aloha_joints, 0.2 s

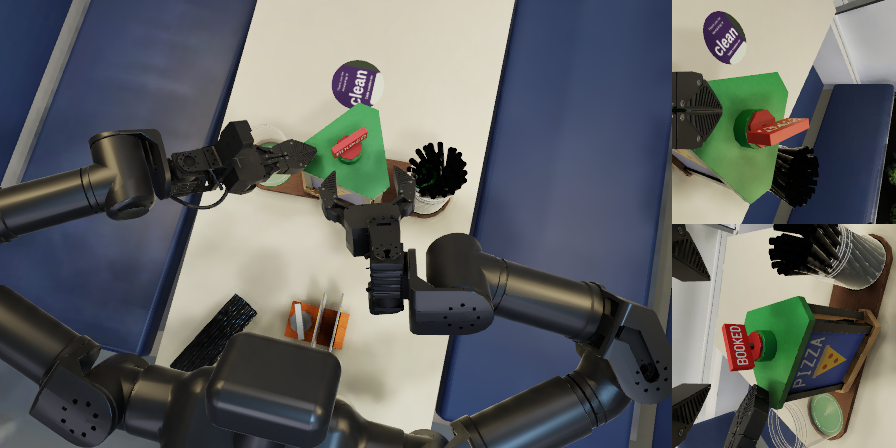R joints -100 -55 76 -138 29 -21 85, 419 -54 335, 73 21 -65, -29 96 -2, 94. L joints -113 70 -113 -129 94 25 5, 460 58 227, 49 -67 -56, -81 -59 0, 0. Camera 166 -68 1259, 17 4 -98, 22 -98 -1
[-1.972, 1.215, -1.979, -2.248, 1.637, 0.440, 0.085, 0.00, -1.743, -0.952, 1.319, -2.408, 0.514, -0.372, 1.492, 0.87]

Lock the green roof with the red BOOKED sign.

[-1.970, 1.220, -1.978, -2.313, 1.702, 0.437, 0.228, 0.00, -1.746, -0.953, 1.322, -2.408, 0.514, -0.372, 1.491, 0.87]
